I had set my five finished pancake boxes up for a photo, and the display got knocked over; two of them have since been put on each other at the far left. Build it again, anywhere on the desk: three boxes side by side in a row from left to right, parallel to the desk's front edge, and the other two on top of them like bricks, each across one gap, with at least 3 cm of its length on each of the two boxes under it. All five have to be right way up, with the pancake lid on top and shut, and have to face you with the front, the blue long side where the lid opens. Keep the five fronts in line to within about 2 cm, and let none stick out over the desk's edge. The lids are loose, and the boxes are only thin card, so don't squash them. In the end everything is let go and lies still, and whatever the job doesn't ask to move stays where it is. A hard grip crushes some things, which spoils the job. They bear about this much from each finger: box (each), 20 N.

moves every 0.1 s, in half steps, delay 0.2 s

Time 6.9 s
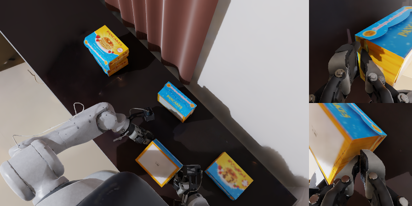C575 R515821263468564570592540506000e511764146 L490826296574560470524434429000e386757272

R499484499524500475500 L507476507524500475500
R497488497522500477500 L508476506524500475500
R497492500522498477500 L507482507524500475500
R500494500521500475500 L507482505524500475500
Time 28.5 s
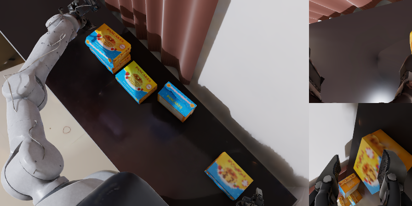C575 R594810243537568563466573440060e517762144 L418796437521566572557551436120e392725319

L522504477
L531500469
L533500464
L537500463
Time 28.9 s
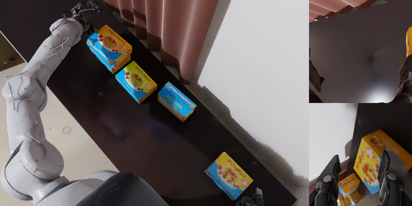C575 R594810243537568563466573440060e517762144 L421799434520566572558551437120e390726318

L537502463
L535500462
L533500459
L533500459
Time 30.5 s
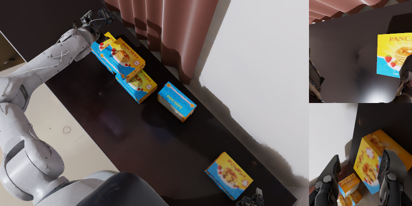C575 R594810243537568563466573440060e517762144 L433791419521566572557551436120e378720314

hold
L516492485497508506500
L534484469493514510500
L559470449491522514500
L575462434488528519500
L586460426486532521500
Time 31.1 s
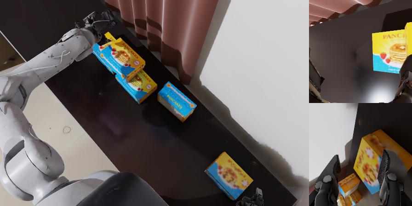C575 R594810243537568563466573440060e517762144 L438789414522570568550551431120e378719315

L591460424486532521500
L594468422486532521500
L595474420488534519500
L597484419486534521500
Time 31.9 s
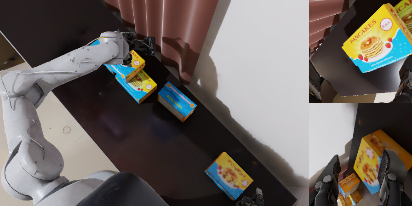C575 R594810243537568563466573440060e517762144 L471781382519590540495541409120e392722320

L597514419484532521500
L592522420485532522500e599498512
L592528420485532522500e602488510
L585536424488532522500
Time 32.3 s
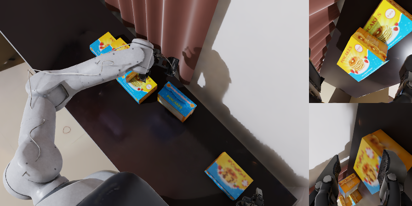C575 R594810243537568563466573440060e517762144 L490784365512596525468527409120e410728322

L585542424486532521500
L581548425486530521500
L578546431488528522500
L560538442489522518500e597480470
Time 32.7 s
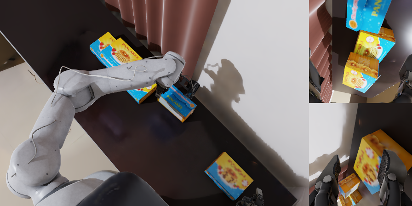C575 R594810243537568563466573440060e517762144 L507792349501599513444511418120e432726321

L544526459494516511500
L520512487498508507500
L509504495
hold
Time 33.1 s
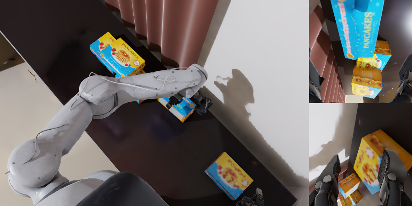C575 R594810243537568563466573440060e517762144 L518799339491599507432499426120e449724316

hold
hold
L499520501
L497538503
L490558501
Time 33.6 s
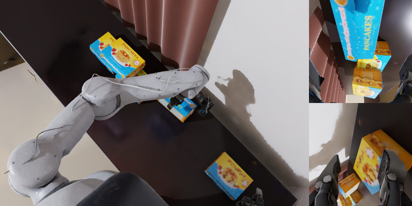C575 R594810243537568563466573440060e517762144 L519800339491599507432499427120e451724315

L491566502e510502491
L489564502e514498492
L488552511
L493540507501500501494
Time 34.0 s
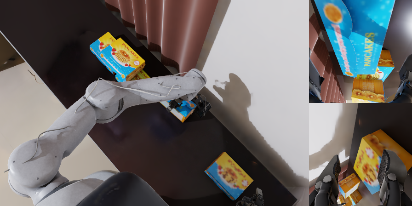C575 R594810243537568563466573440060e517762144 L518811339491599505432498427120e453725313

L494536500500500500494
L497520500500500500488
L497508500500500500488
L500500500500500500488
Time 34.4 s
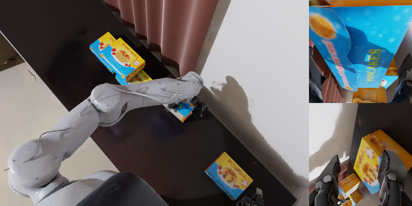C575 R594810243537568563466573440060e517762144 L517818340491599507432499427113e455726310

L500500500500500500488
L500500500500500500488
L500500500500500500488
L500500500500500500488
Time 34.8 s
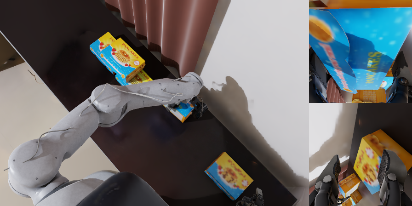C575 R594810243537568563466573440060e517762144 L517819340491599507432499427096e455727310

L500500500500500500488
L500500500500500500488
L500500500500500500494
L500500500500500500494
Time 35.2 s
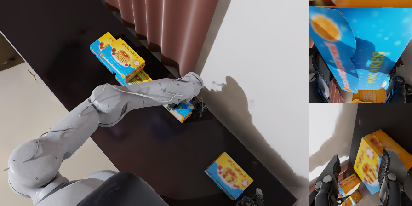C575 R594810243537568563466573440060e517762144 L517819340491599506432499427088e455726310

L500494500500500500494
L500488500500500500504
L501472501
L503460500e489470526
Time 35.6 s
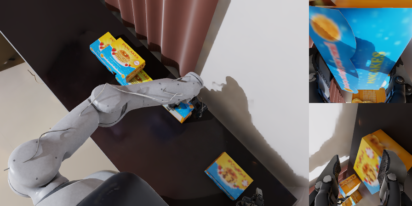C575 R594810243537568563466573440060e517762144 L517818340491599506432498427087e455726311

L504446502e486460532
L500436508
L501450507
L504466502
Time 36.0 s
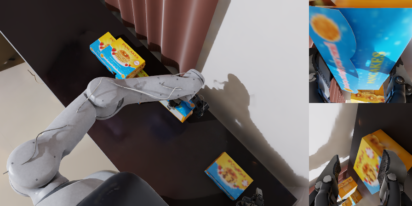C575 R594810243537568563466573440060e517762144 L517810340491599506432498427087e453722315

L503484500
L503492500e503484506
Le504486504
L498498504
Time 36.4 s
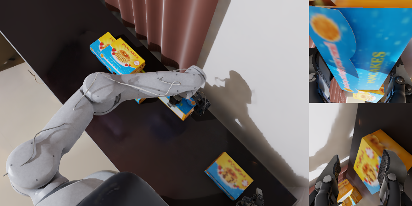C575 R594810243537568563466573440060e517762144 L517804340491599506432498427088e451719317

hold
hold
hold
hold
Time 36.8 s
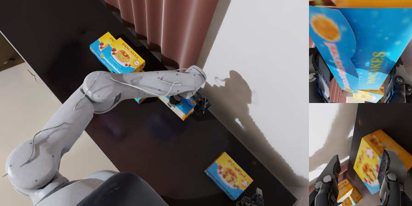C575 R594810243537568563466573440060e517762144 L517804340491599506432499427088e450717318

R503526497 L489486502510500491500
R504552496 L479472506518500481500
R502586496 L466464507522504477500
R499602499 L464460506525504474500
R488584508 L462464503528504471500e400478530
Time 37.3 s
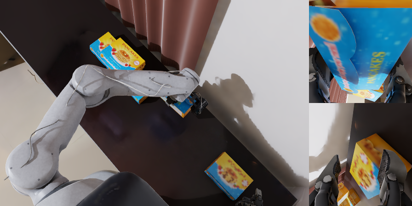C575 R595817242538568563467574441060e517762145 L515800342500599516433512427088e441715323

R481556518 L459470503530504470500e402482520
R469522537503498503500 L452478504531506469500
R457508545501498504500 L452486504534504466500
R445500562501496507500 L448496502532504467500
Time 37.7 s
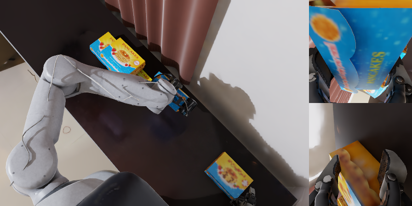C575 R593831244537568563466573441060e516764150 L507792344522590538438543434088e420712329

R436496572502494509500 L449504498530506470500
R435494577502494509500 L449514501531504472500
R435496574502496509500e471514548 L449520501529502473500
R435496577502496509500e470514550 L448534499528502471500
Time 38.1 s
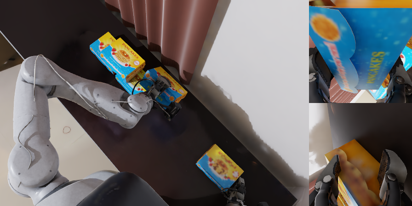C575 R582832255532570564464571440060e513766155 L499790346544569558452573451087e404713327

R432496577504496510500 L450542502530504470500
R433496575502496509500 L450548502526502478500
R433498572500496508500 L457544501522502482500e491546478
R432498574502494509500 L479526498512502489500e494530484
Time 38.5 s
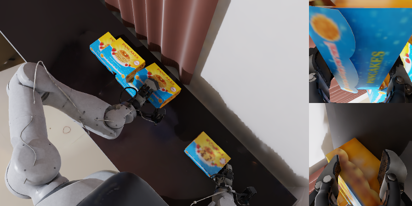C575 R569832269526571565461569439060e508768164 L490794347559542570471591470087e397718324

R433496575502494509500 L489516500
R441498566501496507500
R447496560501498507500
R459498546
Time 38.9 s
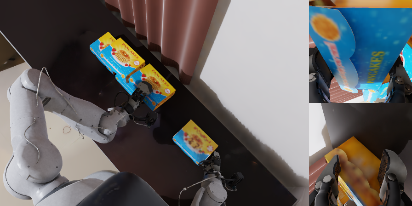C575 R557832283520572566459567438060e505769173 L486799347561533572477594477087e396722322

R465498538500498503500
R481498520
R493498510
R500500503
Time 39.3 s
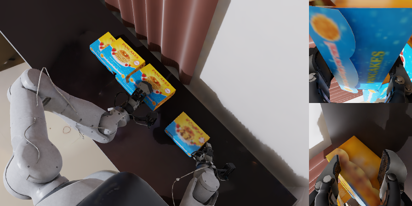C575 R549832291517573566458566438060e503769179 L486799347561533572477595477087e396723322

hold
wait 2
R480500516500502503500
R461502531500504506500
R434498558500504508500
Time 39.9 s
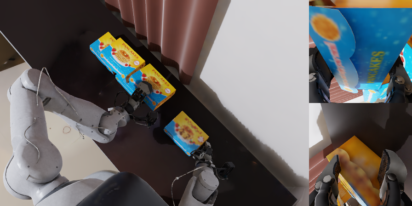C575 R548832292517573566457566438060e501768182 L486798347562532572477595477087e396723322

R423498576500504508500
R423494585502498509500
R433494581504494510500
R451496565502492509500
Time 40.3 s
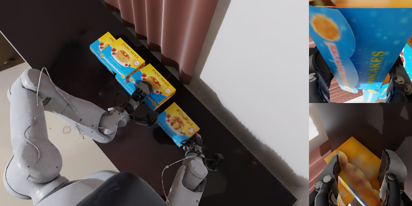C575 R534832305515574565453563439060e497766191 L486798347562532572477595477087e396723322

R462494554501492507500
R476496539501494504500
R482496530503494503500
R492496512e522498504
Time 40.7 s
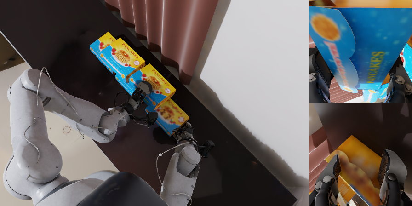C575 R527832316508574566453562437060e498763200 L486798347562532572477595477087e396723322

R504494502e523502495
R533492489
R546486485
R536488492
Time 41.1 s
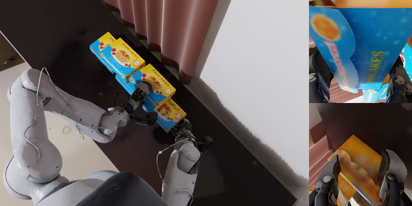C575 R526831317506574567453561436060e500762201 L486798347562532572477595477087e396723322

R516496496
hold
hold
hold
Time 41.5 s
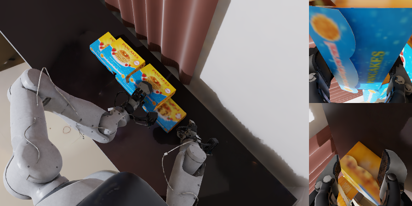C575 R531830316506574567454562436060e503763200 L486798347562532572477595477087e396723322

L500516500497498503500
L500534497493498504500
L500538497
L497534500
L497522500
L497510497
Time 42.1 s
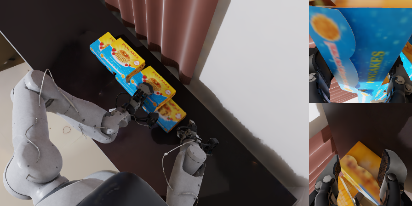C575 R531830316506574567454562436060e503763200 L486804347561535571476594474087e398725321

hold
hold
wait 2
R516496488 L499502499500500500514
R529494476
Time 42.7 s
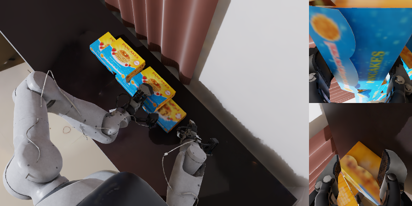C575 R531830316506574567453562436060e503763199 L486806347560535571476593474087e399726321

R548492461 L500498500500500500505
R554490455 L500496503
R561484454 L497496500
R560480453 L494494497
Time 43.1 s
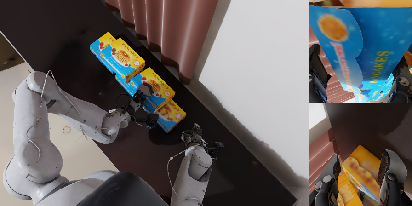C575 R537828311506574567453561436060e505764195 L486806347560536571476593474098e398726321

R560474456 L484496485
R560470456 L473500476
R551472464 L460498466
R544478471 L455492460
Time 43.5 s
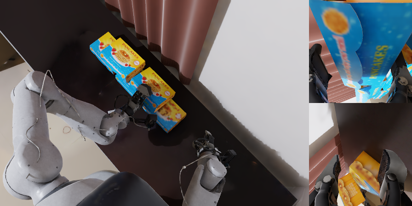C575 R548823302506574567453561436060e510766188 L484805345561535571476594474096e397725321

R522490485 L448482453493500507516
R509496495 L441472445488500514516
L448468453490500512519
Re514498495 L459472462490500509511
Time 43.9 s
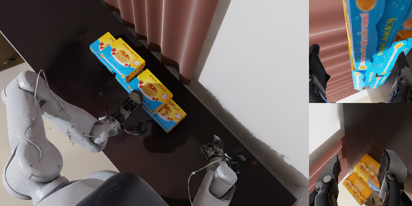C575 R555820297506574567453562437060e513766184 L475802337559539570473592472105e391722320

Re514498495 L477484481494500505506
L492494494e485496495
Le492502494
hold
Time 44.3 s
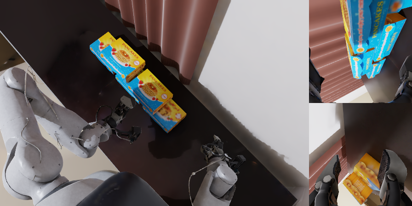C575 R555820297506574567454562436060e515766184 L468798330557546568468589467120e385716320

hold
hold
hold
hold
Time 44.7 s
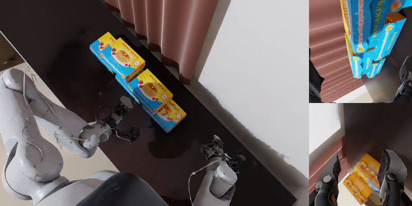C575 R555820297506574567453562436060e515766184 L468798330557546568468589467120e384716320

hold
hold
hold
hold
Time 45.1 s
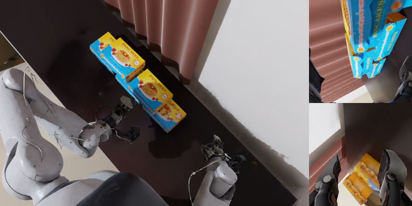C575 R555820297506574567453562436060e515766184 L468798330557546568468589467120e384716319

hold
hold
hold
hold
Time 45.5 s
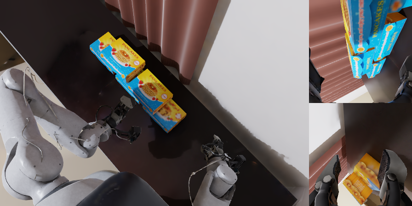C575 R555820297506574567453562436060e515766183 L468798330557546568468589467120e384716319

hold
hold
hold
hold
